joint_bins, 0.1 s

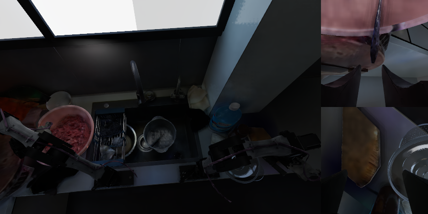R joints -84 87 75 -53 12 63, 30 -576 153, -17 -42 -89, -52 80 -28, 87. L joints 60 119 117 -86 -20 113, 133 636 172, -28 20 -94, -78 -62 10, 32. Camera -99 -26 977, 47 -2 -88, -8 -100 -2

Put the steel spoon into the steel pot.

128 128 128 128 128 128 255 129 131 128 128 128 127 97
